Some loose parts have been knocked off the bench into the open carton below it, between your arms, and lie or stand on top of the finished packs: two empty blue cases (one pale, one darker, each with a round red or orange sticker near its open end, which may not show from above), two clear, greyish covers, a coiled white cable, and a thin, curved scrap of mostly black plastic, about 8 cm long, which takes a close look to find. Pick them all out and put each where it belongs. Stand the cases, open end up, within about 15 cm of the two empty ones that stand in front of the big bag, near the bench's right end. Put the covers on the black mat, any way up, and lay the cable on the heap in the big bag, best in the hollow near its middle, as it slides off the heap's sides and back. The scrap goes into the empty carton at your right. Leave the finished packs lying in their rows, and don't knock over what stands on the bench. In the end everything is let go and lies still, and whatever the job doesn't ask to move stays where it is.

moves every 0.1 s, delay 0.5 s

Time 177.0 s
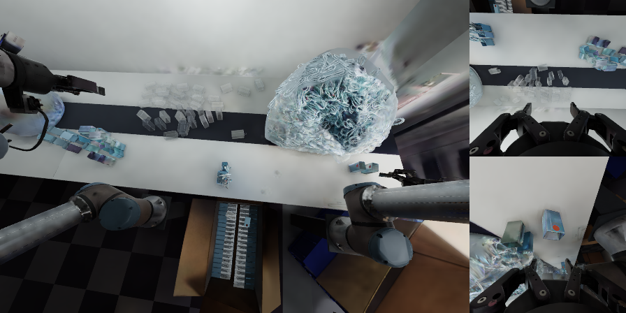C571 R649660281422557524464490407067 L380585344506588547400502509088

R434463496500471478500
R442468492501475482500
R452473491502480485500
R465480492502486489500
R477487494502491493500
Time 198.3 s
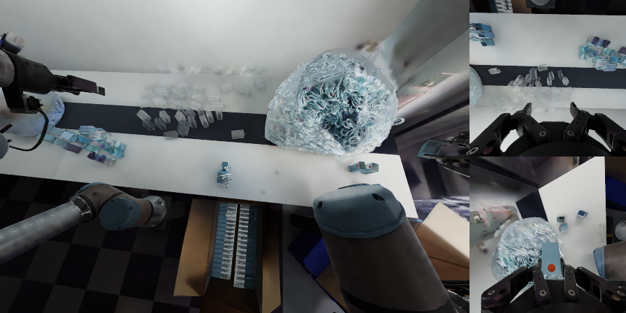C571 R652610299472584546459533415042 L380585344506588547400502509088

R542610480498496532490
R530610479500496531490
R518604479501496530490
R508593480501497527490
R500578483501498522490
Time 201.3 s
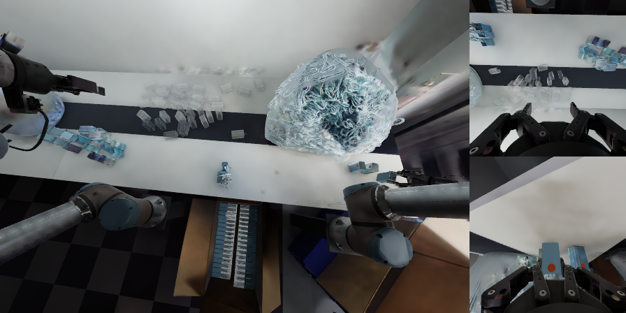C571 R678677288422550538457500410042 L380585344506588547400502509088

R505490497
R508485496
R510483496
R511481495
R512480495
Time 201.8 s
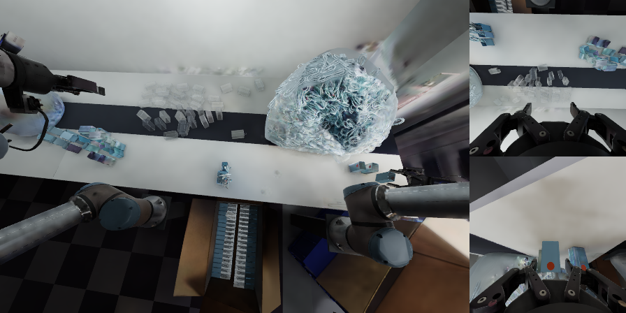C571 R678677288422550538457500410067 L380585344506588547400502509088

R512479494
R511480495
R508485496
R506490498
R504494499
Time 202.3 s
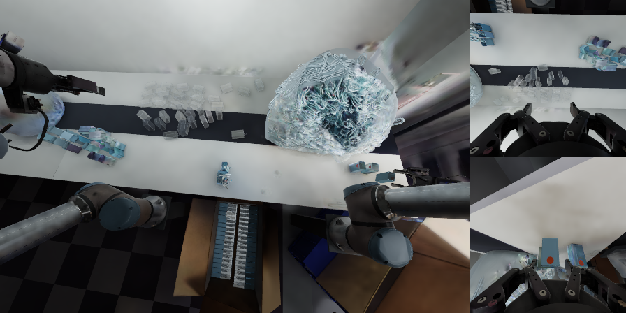C571 R679674288422550537457500410067 L380585344506588547400502509088

R503496499
R502497499
R502498499
hold
hold
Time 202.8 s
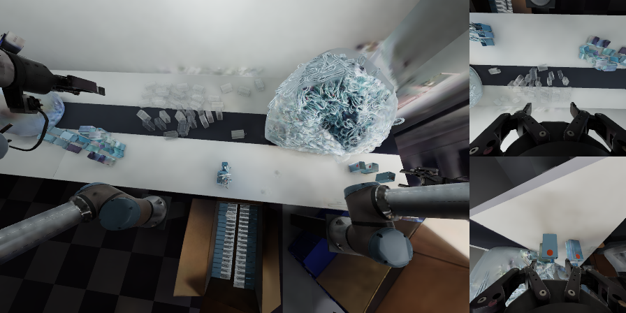C571 R682669286422550537457500410067 L380585344506588547400502509088

hold
hold
hold
hold
R503493499499500497500
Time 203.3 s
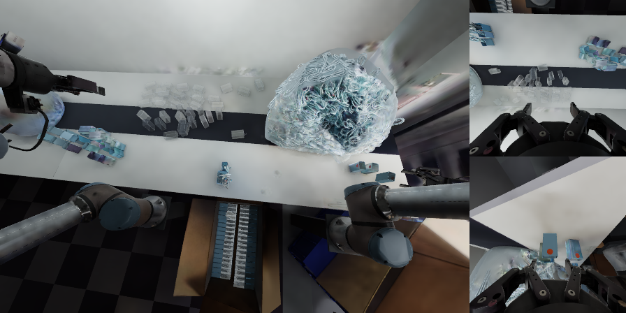C571 R682668286422550537457500410067 L380585344506588547400502509088

R511472497495499491500
R520445493491499482500
R524419490487499475500
R521406489486500472500
R515415490488501475500
R508437493491501482500
R503461496495501489500
R501479498497500494500
R500490499499500497500
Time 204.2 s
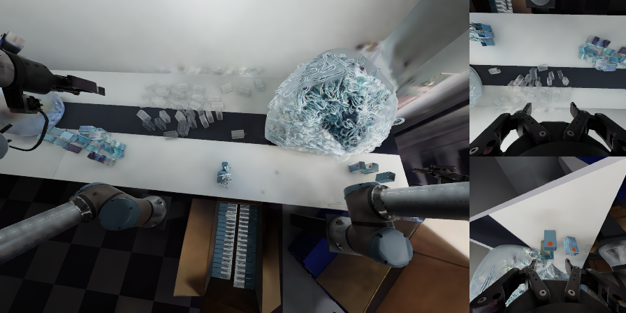C571 R687658285429561534458500409067 L380585344506588547400502509088

R500495500
hold
hold
hold
hold
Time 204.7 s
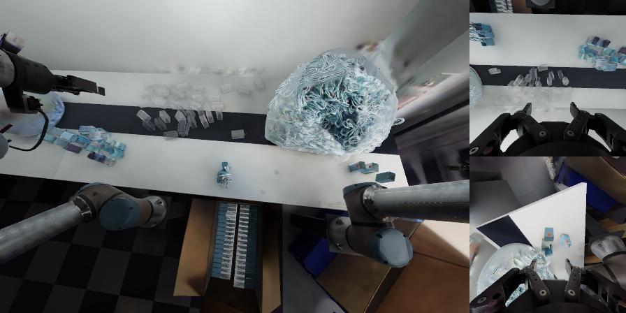C571 R690640283441576528457500410067 L380585344506588547400502509088

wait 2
L503502500
L513507500498503500500
L528516499496506500500
L546526497493511500500
L565538492491515501500
L582549485488520502500
L596558475486524503500
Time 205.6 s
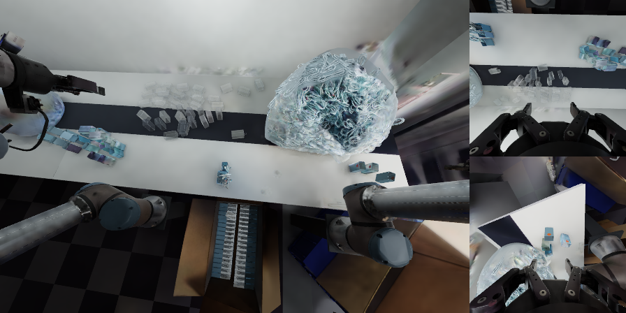C571 R690639283442577528457501410067 L380585344506588547400502509088

L607566463484527505500
L584553467487522504500
L587557455487523506500
L588562442486525508500
L593570425485529510500
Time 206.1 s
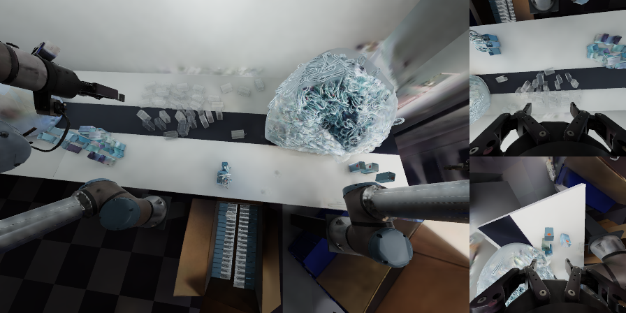C571 R690639283442576528457500410067 L395593343511591540402503521088

L573557436488524509500
L570561424488526511500
L563563413488527513500
L558569398488530516500
L543555416491524513500
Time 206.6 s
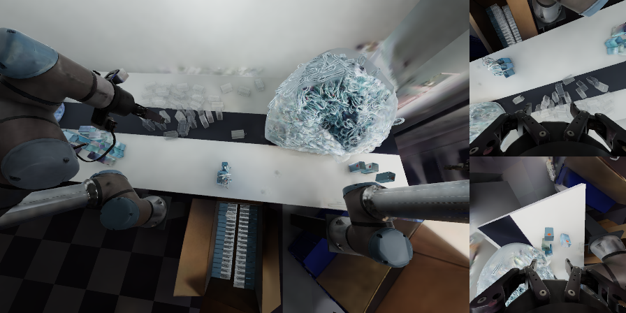C571 R690639283442576528457500410067 L423611332514596523410503544088

L534556410492525515500
L523555408494526516500
L515557402495528518500
L505558400496529519500
L496555405498528518500
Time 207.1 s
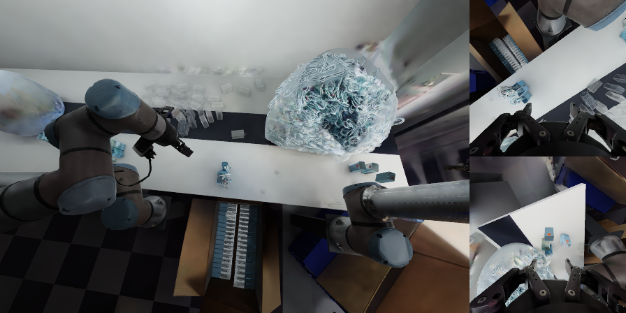C571 R690639283442576528457501410067 L445630308507600507426500568088

L488550414499526517500
L483543426501523515500
L480536440501519513500
L481528454502516511500
L485520468502511508500
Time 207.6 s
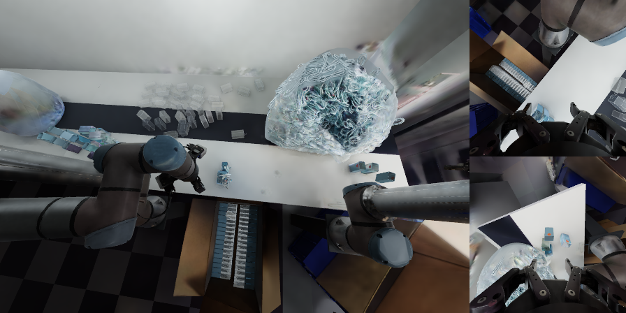C571 R690639283442576528457501410067 L453646280491600500448495585088

L489513480501507505500
L493507489501504503500
L496504494
L498502497
L499501498
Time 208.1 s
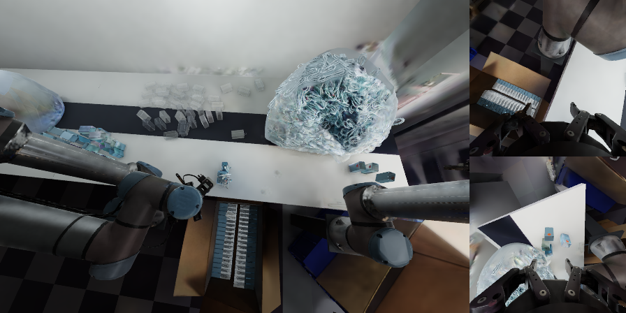C571 R690639283442576528457501410067 L449659259476597504470489595088

hold
hold
hold
hold
hold
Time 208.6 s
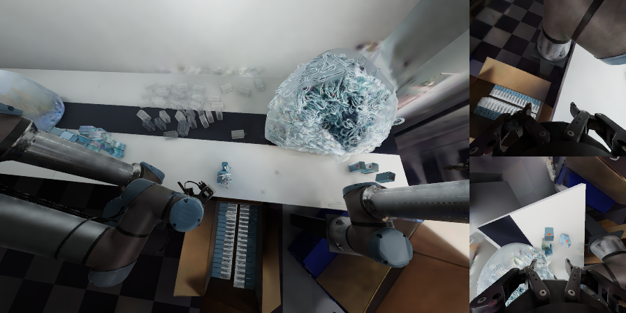C571 R690639283442576528457501410067 L447661255474596506475487596088

L502501500
L507504498499501500500
L515509494499503500500
L526515489499505500500
L537522484498507499500
L548530478498509499500
L556540474498510499500
L563551470497512499500
L567563468497513499500
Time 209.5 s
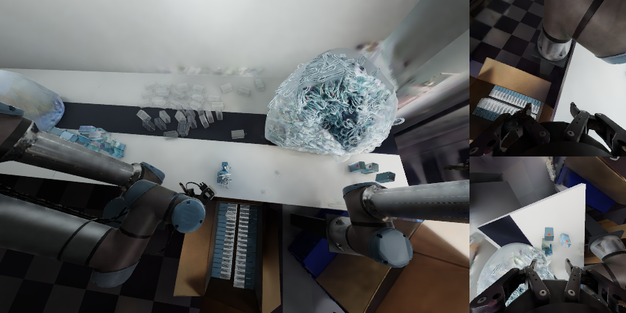C571 R690639283442576528457501410067 L448662254473596506476487596088

L569576466497515499500
L568588465497516499500
L565600465496517499500
L559612467496518498500
L543589475497514499500
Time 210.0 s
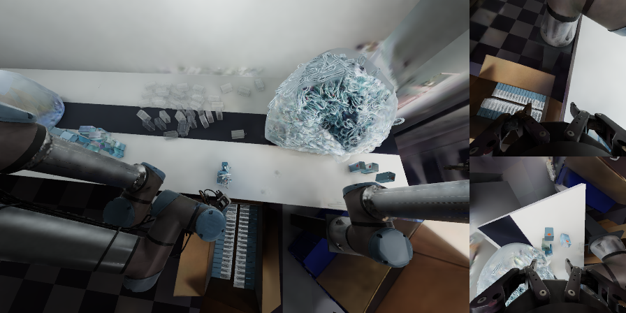C571 R690639283442576528457501410067 L462672248474596507485489598088

L536596478497514499500
L529603480497514499500
L524617482497516499500
L517629484497517499500
L511602489498513499500
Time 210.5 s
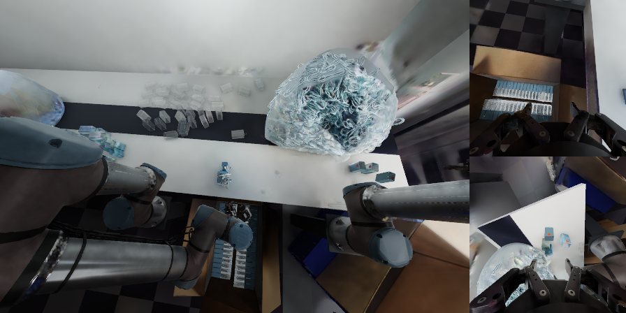C571 R690639283442576528457501410067 L482699238475597507501493600088

L503604493498513499500
L495604497498513499500
L487610501497514499500
L480613504497515499500
L474609508497514499500
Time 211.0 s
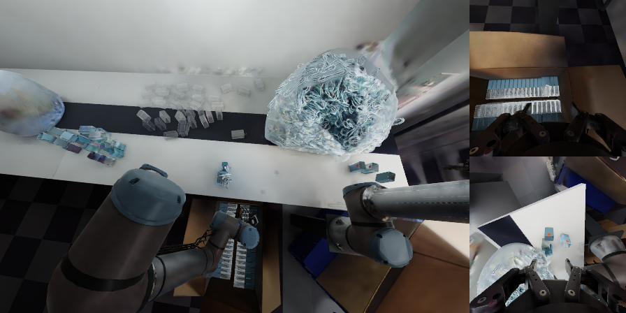C571 R690639283442576528457501410067 L490731232477597508517496599088

L471600510498513499500
L469588512498512499500
L471574512498510499500
L475558511499508499500
L481542509499506499500
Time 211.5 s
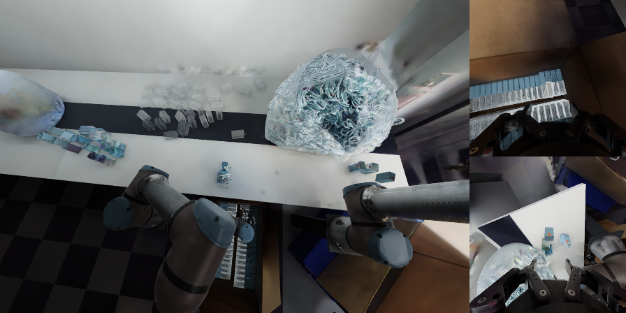C571 R690639283442576528457501410067 L488763231479597509530498595088

L488526506499504500500
L494515503
L498508502
L500504500
L501502500
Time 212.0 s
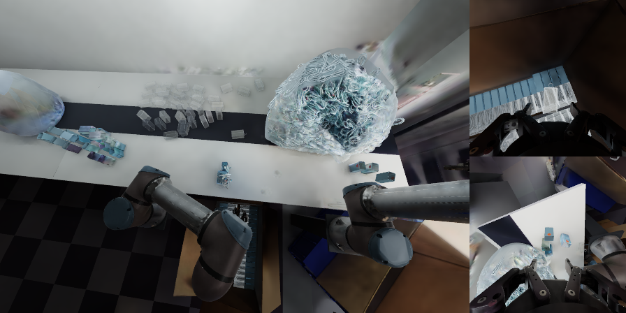C571 R690639283442576528457501410067 L479788234481598509541500591088

hold
hold
hold
hold
hold
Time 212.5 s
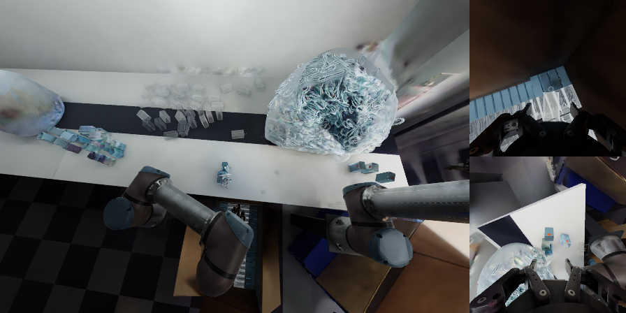C571 R690639283442576528457501410067 L477793235481598509544501590088

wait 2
L501506500501500499485
L502511500501499499485
L502516500501499499485
L503519500
L503520500
L503519500
L502516500
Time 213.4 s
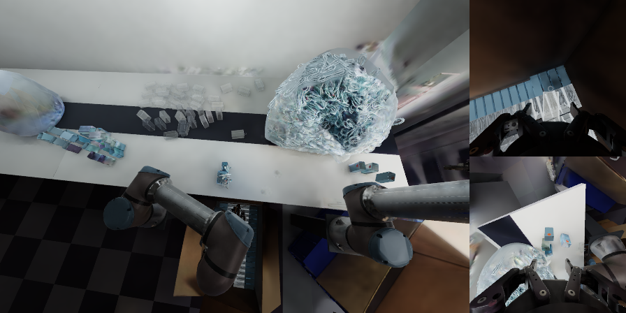C571 R690639283442576528457501410067 L477794235481598509544501590088

L502513500500500500460
L501510501500500500460
L501507501500500500460
L500504501
L500502500500500500460
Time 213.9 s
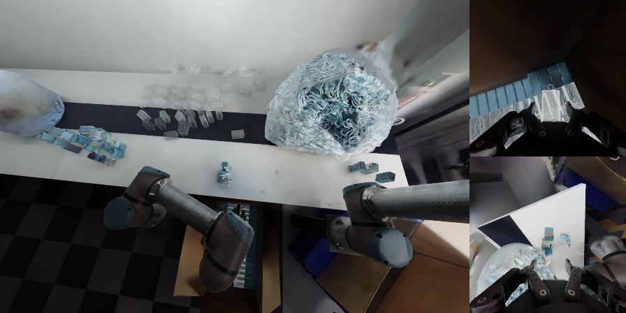C571 R690639283442576528457501410067 L478799235482598509543500590073

L500501500500500500460
L500501500500500500460
L500501500500500500460
L500495500500500500460
L500489500
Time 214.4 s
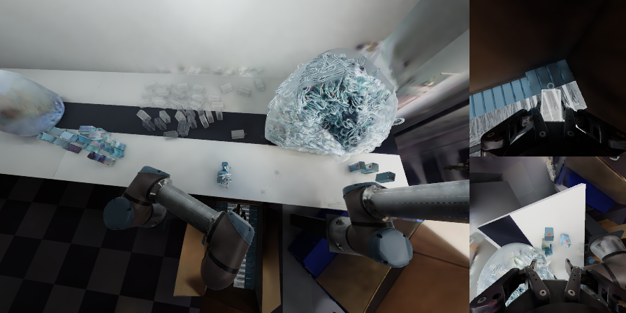C571 R690639283442576528457501410067 L478802235482598509543500590044

L500483500
L500478500
L499476500
L499481500
L499486500
L500491500
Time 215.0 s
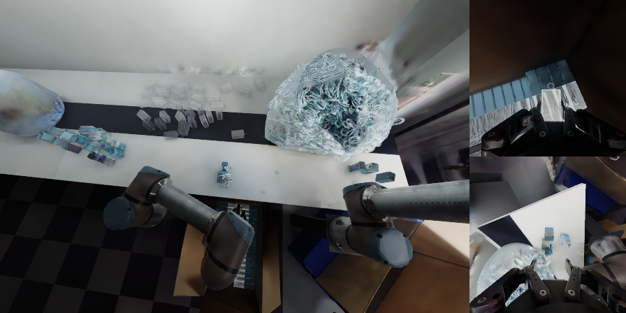C571 R690639283442576528457501410067 L478801235482598509543500590043

L500495500
L500498500
hold
hold
hold
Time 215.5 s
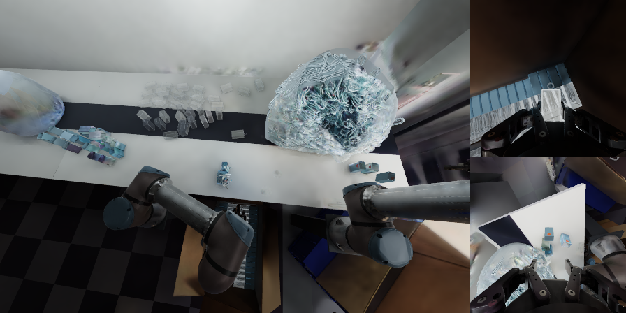C571 R690639283442576528457501410067 L478796235482598509543500590043

hold
L502499499
L508493497
L516482495
L527467491500499499490
L537451489
L546435488500498498490
L551419488500498498490
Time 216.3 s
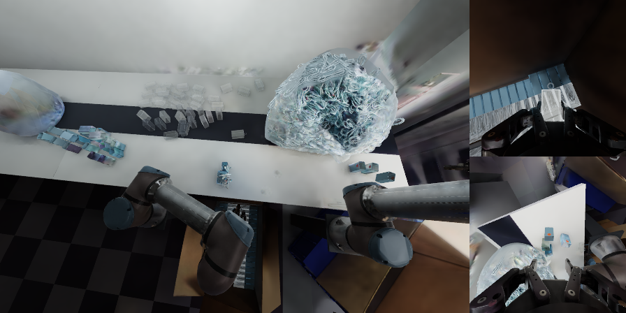C571 R690639283442576528457501410067 L478794235482598509543500590043

L554403489500497497490
L555388492500497497490
L552374496500496497490
L539399498500497498490
L533390503500497498490
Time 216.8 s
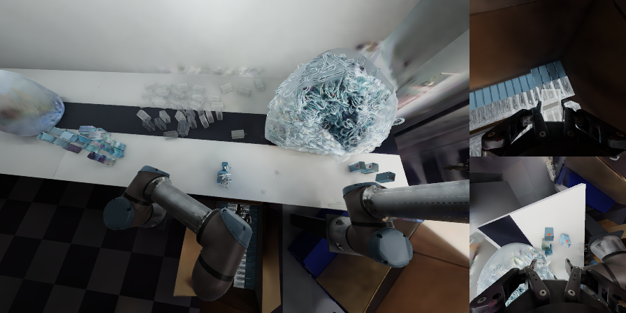C571 R690639283442576528457501410067 L487784232482598509542499591043

L527381507500497498490
L521364513500497497490
L514389512500497498490
L506381517500497497490
L496376523500497497490
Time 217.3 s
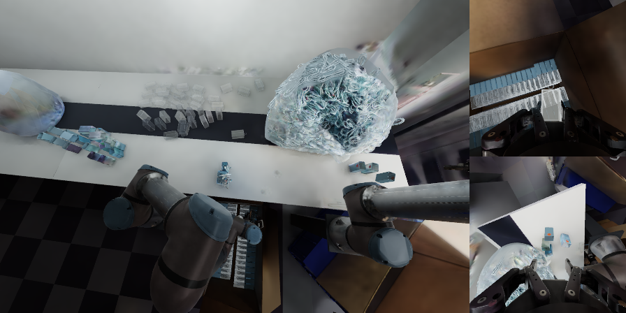C571 R690639283442576528457501410067 L503752230485598508539498592043

L494401519500497498490
L486391525500497498490
L476386529500497498490
L465377535501496497490
L469402529501497498490
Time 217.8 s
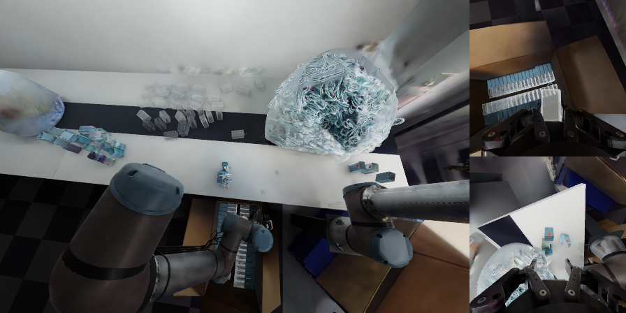C571 R690639283442576528457501410067 L509717232487599508536498593043

L460403532501497498490
L453407534500497498490
L445407536500497498490
L440410538500497497490
L438418537500497497490
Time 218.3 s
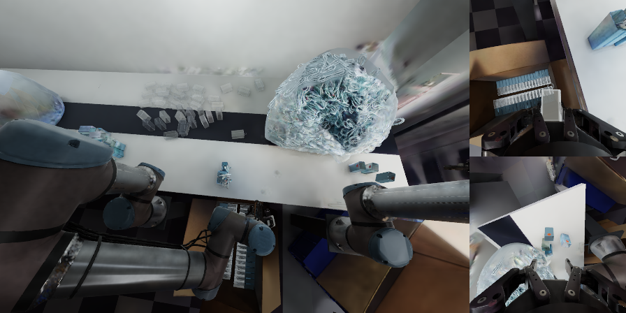C571 R690639283442576528457501410067 L504683240489599507533497594043

L440430534500497498490
L445443529
L454456524
L466469518501499499490
L477481512
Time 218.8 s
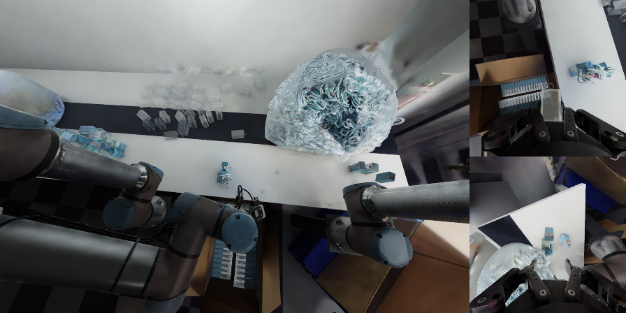C571 R690639283442576528457501410067 L490654250491599507530496595043

L487490507
L493495504
L496498502
L498499501
hold
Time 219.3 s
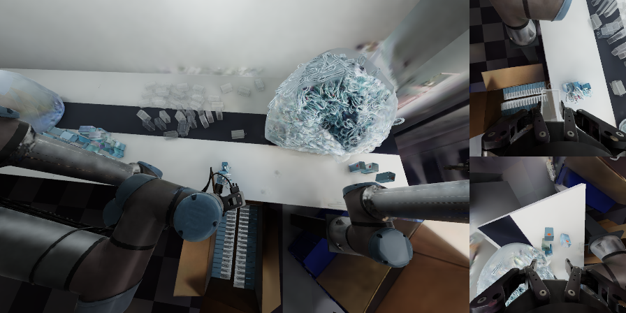C571 R690639283442576528457501410067 L475637257492599507528495596043

hold
hold
hold
hold
L504500503
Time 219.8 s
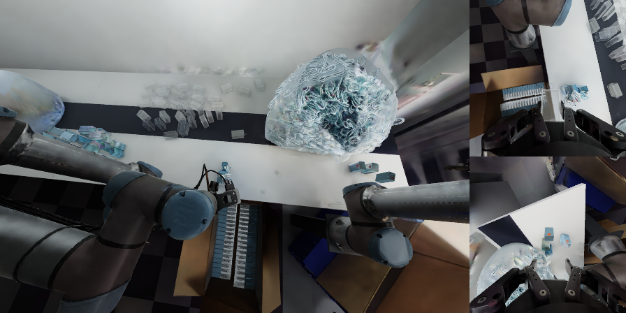C571 R690639283442576528457501410067 L473635259493599508527494596043

L514500510500498501490
L529499523500496501490
L548500542500493502490
L565504564500491503490
L577512590500489503490
L563512577500491503490
L566522599500490503490
L563534623499489504490
L549530603499491503490
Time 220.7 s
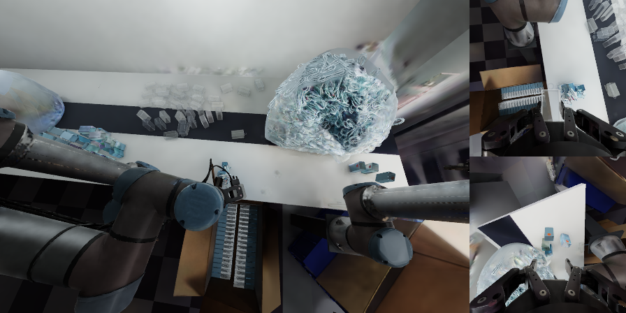C571 R690639283442576528457501410067 L478636264491599508525494597043

L545543629499489503490
L530535599499492502490
L524548624499491503490
L515539596499493502490
L507553621498491503490
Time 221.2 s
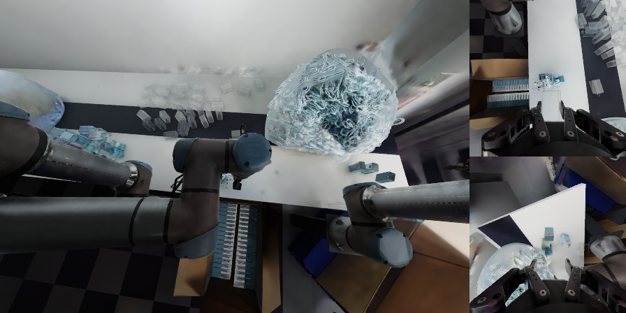C571 R690639283442576528457501410067 L498640290487599507515495599043

L503542594499493502490
L493555615498492503490
L482565626498491503490
L483554603498493502490
L475558605498493502490
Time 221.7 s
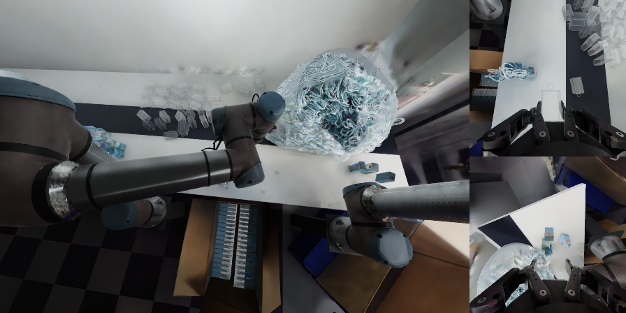C571 R690639283442576528457501410067 L508652323483599504506497600043

L472553593498494501490
L474545576498495501490
L480532554499496501490
L487520534
L493511519
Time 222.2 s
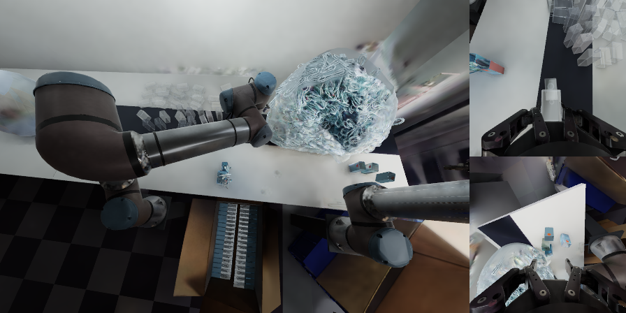C571 R690639283442576528457501410067 L506668356480598501498499600043

L496505510
L498503506
L499501503
L500501502
hold
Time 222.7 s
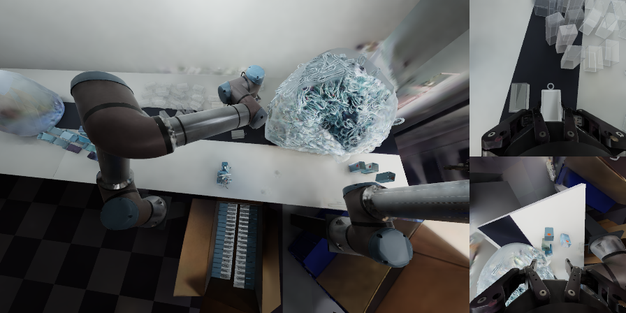C571 R690639283442576528457501410067 L499680376479598498493500600043

hold
hold
hold
hold
L500505499
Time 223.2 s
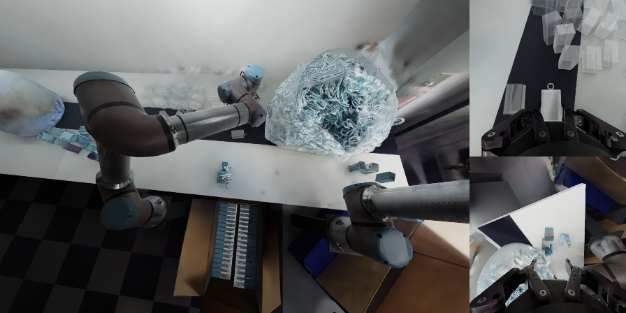C571 R690639283442576528457501410067 L498681378479598498492500600043

L500510499
L500514499
L499514499
L500512499
L500510499
L499507499500501500524
L499506499500501500524
L499504499500501500524
L499503499500500500524
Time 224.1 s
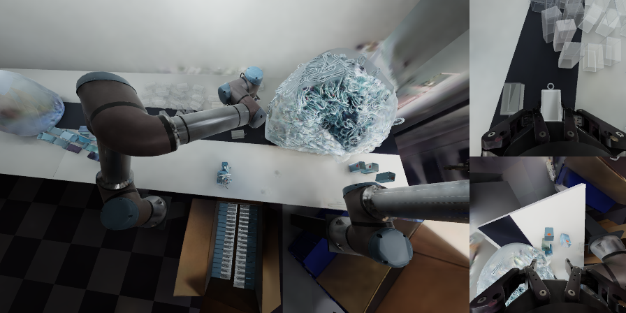C571 R690639283442576528457501410067 L498684378479598498492500600043

L499502499500500500522
L500502499500500500505
L500495499
L500489499
L500484499
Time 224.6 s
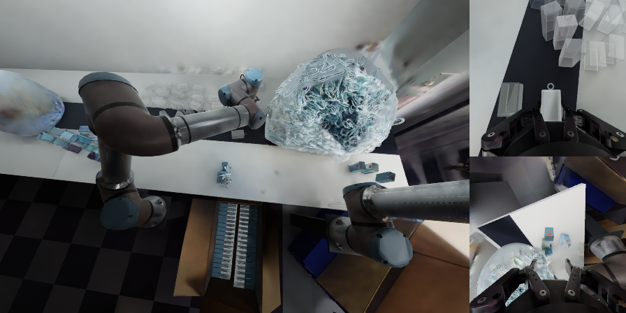C571 R690639283442576528457501410067 L498685379479598499493500600053

L500478499
L501474500
L501474500
L502479501
L502485501
L502490501
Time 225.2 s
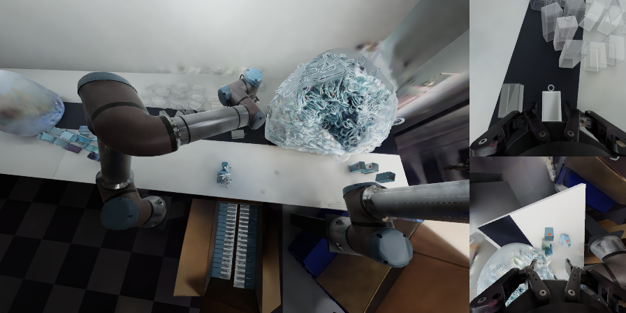C571 R690639283442576528457501410067 L498685378479598498493500600066

L501493500
L501495500
L501496500
L501497500
hold
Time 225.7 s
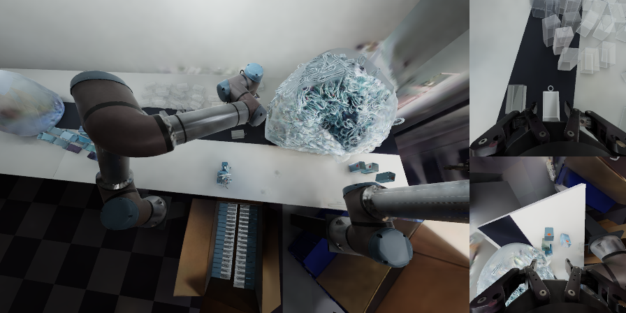C571 R690639283442576528457501410067 L498679378479598498493500600066

hold
hold
hold
hold
L502483501
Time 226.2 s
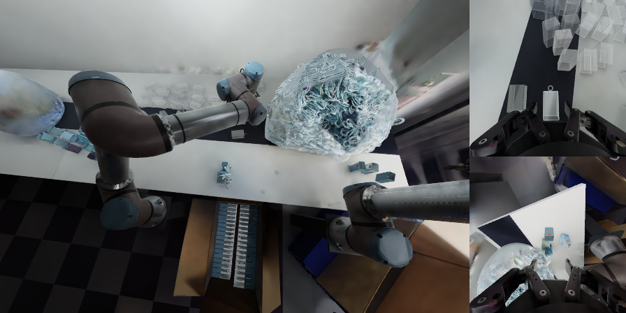C571 R690639283442576528457501410067 L498677378479598499493500600066

L506441502
L506400501
L505388500
L502409499
L500439498
L499466498
L499483499
L500492499
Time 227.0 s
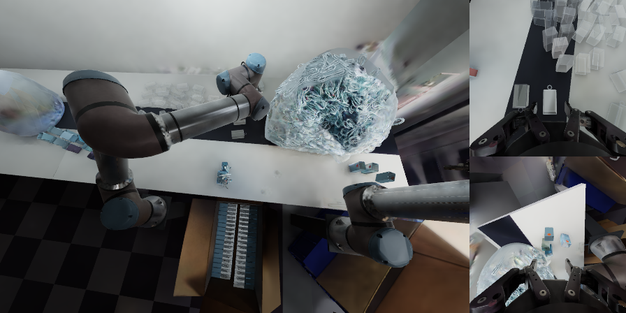C571 R690639283442576528457501410067 L499666379479598499493500600066

L500496500
hold
hold
hold
hold
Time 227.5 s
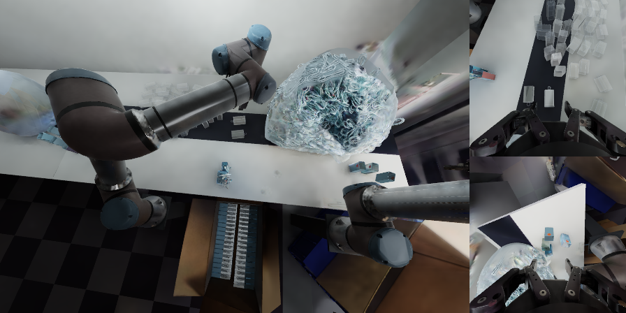C571 R690639283442576528457501410067 L500648378479598499493500600066

hold
hold
hold
hold
hold
